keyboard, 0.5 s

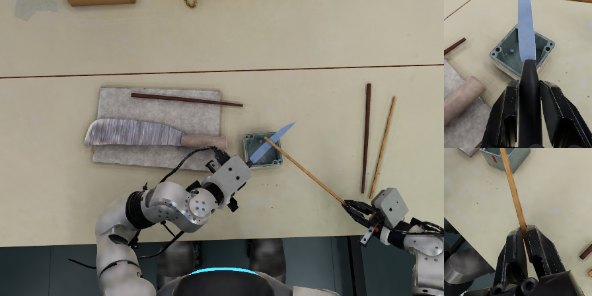R 263 774 18, -63 61 48, 60 0 80, 6. L 42 758 89, 56 66 50, 66 2 -75, 20. Camera 850, 0 98 18, 100 0 0

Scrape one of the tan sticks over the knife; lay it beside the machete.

R> a80 r8 w61 i3 j4 x3 L> x20
